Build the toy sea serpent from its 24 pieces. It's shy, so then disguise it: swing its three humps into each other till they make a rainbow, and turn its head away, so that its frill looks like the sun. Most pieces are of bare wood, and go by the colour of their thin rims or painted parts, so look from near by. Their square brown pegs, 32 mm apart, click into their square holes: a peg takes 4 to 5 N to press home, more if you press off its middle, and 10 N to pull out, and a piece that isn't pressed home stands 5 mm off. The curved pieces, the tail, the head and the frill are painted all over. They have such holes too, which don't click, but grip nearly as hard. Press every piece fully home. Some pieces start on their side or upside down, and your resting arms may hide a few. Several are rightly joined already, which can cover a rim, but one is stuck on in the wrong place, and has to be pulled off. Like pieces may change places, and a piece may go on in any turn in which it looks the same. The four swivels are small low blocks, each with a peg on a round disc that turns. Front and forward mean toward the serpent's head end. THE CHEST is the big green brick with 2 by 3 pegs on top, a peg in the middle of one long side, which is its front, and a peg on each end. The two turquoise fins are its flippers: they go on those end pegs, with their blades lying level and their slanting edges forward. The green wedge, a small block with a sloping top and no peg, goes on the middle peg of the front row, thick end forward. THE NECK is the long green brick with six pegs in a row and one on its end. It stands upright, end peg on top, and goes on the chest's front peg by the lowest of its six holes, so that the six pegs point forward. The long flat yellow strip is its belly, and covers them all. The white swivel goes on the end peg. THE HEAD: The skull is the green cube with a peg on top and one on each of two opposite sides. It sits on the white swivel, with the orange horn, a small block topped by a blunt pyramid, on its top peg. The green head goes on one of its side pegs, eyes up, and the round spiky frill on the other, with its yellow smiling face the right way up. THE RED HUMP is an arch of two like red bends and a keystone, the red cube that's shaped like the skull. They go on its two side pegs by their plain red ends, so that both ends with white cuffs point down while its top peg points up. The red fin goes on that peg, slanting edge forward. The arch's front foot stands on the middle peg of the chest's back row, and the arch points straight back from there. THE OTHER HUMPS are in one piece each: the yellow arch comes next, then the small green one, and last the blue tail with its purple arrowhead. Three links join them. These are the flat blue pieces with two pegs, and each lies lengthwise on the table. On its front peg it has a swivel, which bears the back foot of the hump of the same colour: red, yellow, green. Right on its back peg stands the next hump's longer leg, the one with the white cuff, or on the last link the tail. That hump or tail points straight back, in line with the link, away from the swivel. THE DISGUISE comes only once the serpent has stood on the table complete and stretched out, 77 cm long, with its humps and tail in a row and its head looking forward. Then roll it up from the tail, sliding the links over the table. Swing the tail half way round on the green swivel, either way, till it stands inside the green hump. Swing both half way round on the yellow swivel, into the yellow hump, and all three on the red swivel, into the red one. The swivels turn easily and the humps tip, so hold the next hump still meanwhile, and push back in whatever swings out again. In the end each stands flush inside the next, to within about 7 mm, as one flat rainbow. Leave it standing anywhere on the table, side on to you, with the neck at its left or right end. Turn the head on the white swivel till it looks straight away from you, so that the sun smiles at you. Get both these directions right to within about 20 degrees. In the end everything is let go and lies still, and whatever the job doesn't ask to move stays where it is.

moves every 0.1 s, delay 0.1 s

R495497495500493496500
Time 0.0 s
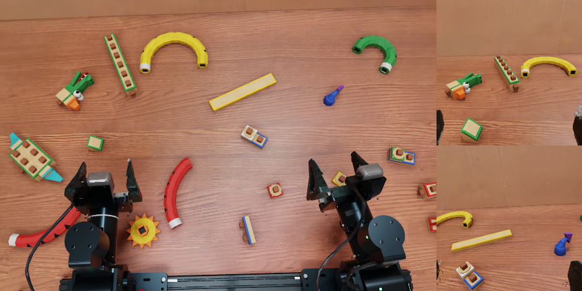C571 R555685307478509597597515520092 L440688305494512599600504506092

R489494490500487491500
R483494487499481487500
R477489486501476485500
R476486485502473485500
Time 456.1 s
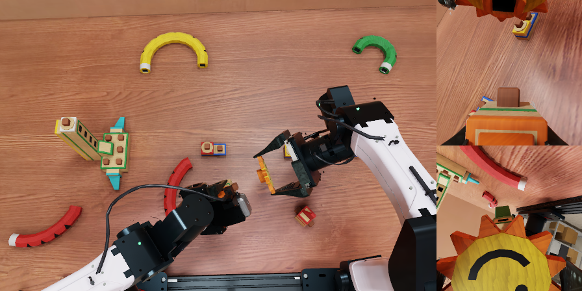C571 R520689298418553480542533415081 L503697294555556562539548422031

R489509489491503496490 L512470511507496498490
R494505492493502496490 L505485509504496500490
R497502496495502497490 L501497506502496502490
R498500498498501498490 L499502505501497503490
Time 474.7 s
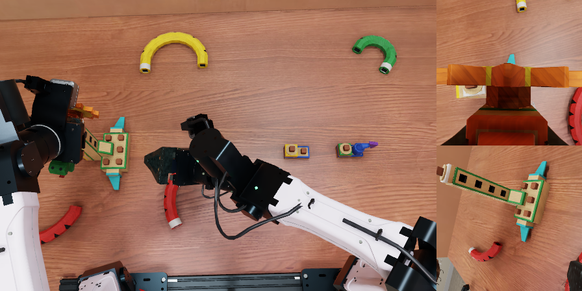C571 R469684306423553536563573526092 L430661315503582557599506487031

R496528509513499490500 L480505519495492496490
R492526510515499491500 L479509521495491496490
R489526509516498491500 L476513524494490496490
R490526508515499490500 L482521517495492497490
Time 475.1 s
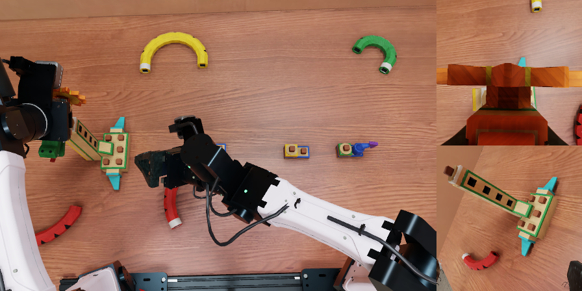C571 R464684307422548540562568539092 L424664323501585552600502494031

R491523509515499491500 L489523510497495498490
R491518510515500492500 L494527502497497497490
R490516511515500493500 L497537498494498496490
R488513512515500493500 L498528497495498497490
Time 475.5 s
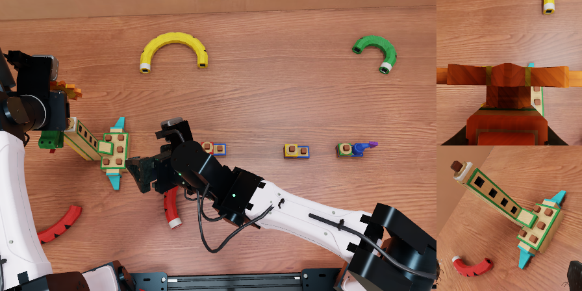C571 R459685308421543543561560551092 L420669328500586551600501498031

R487511512515500494500 L500516496496498497490
R484506513515500495500 L500507496498498498490
R483501513516500496500 L499504497
R478503514520499496500 L499504497
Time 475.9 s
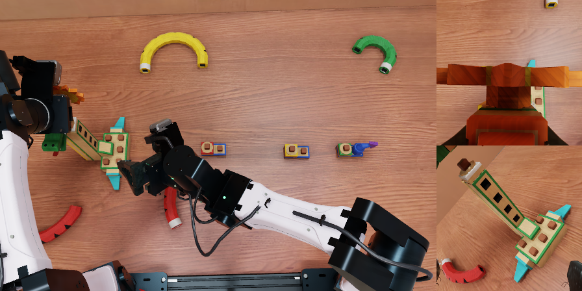C571 R454686309420538546560552561092 L420673328500587550600501499031

R475508514523498495500 L499504497
R473514513525497493500 L499504497
R474517513526497491500 L499504497
R473515513527497492500 L499504497
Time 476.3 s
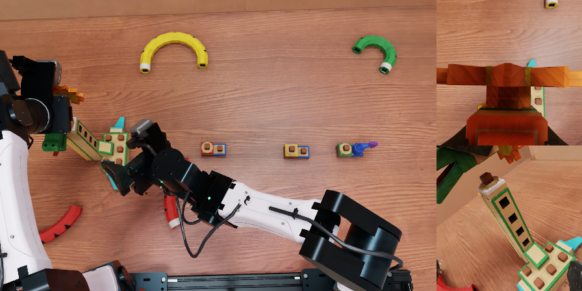C571 R444685311416526548555535576092 L420673328500587550600500499031

R473514513528497492500 L500504497
R472515512528497492500 L501504498
R474517511527497491500 L501504498
R482516509520499492500 L501504498
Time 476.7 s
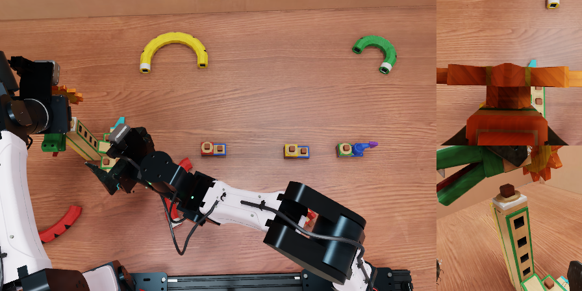C571 R435686313413514548550511586092 L419673328500587550600500500031

R484515508517499493500 L501504498
R484513508515498495500 L501504498
R484513507514498495500 L501504498
R487516506512499495500 L502504498
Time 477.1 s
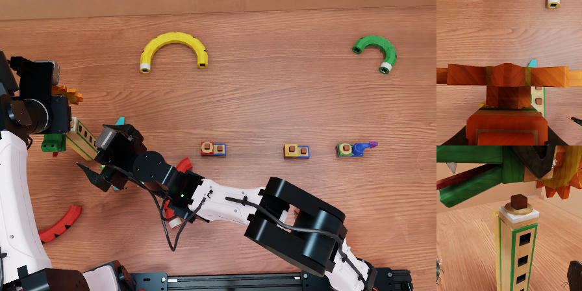C571 R430686315412509547547496588092 L419673327500587550600500500031

R490516506509499495500 L501503499
R495512504506500496500 L501502499
R499509503504501497500
R501506502502501498500
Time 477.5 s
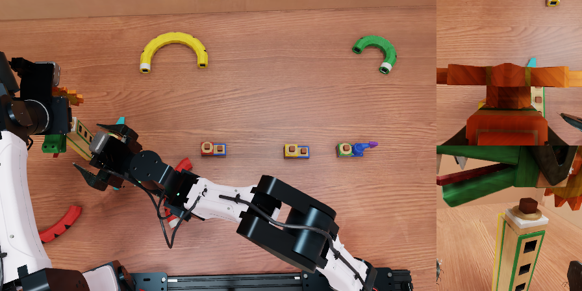C571 R429686315412507546545489588092 L419673327500587549600500500031

R503505502
R503505502
R503506502
R503506503
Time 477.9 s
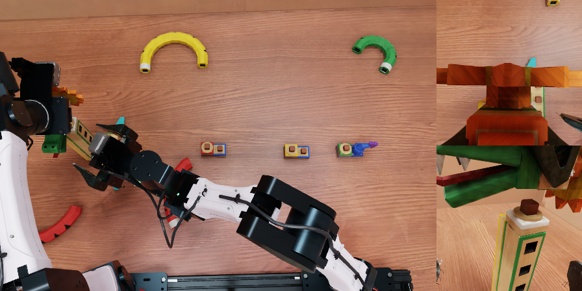C571 R428686315411507546545488589092 L419673327500587549600500500031

R503506503
R503506503
R503506503
R503506503
R503506503
R503506502
R503506502
R503506502
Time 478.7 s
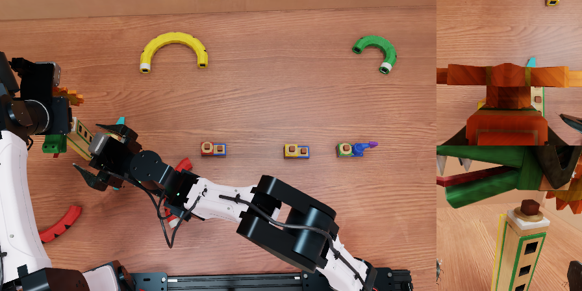C571 R428686315411507546545487589092 L420673327500587549600499500031

R503506502
R503506502
R503506502 L499503498
R502505502 L499505496498499499490
R501503502 L498505495497499499490
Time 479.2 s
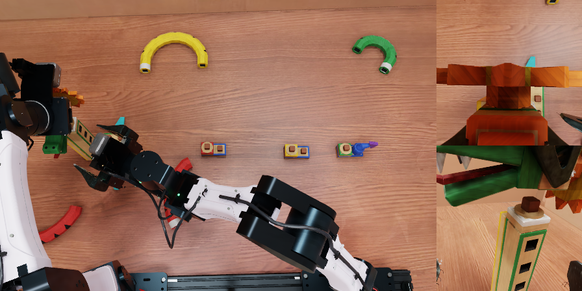C571 R429687315411507546545487589092 L419674327501588548600499501031

R501502501 L498504497
R501502501 L498505499
R501502501 L499503500
R501502502
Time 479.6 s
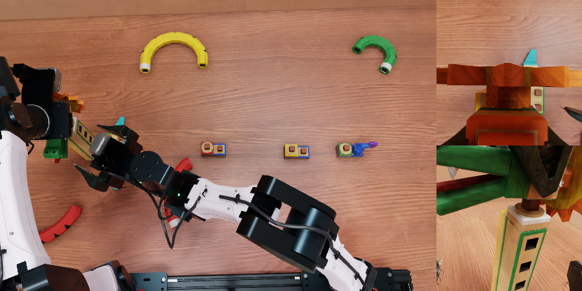C571 R429687314411508546545487589092 L419677325502589545600497502031

R501502502 L499497503
R501502501 L499497503
R500502501 L499497503
R500502501 L499498502
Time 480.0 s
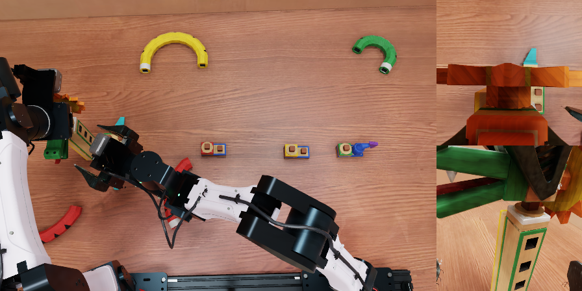C571 R429687315411508546545487589092 L419677325502589545600497502031

L500498501
hold
R501501502
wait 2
L500499501
L501500502500500502490
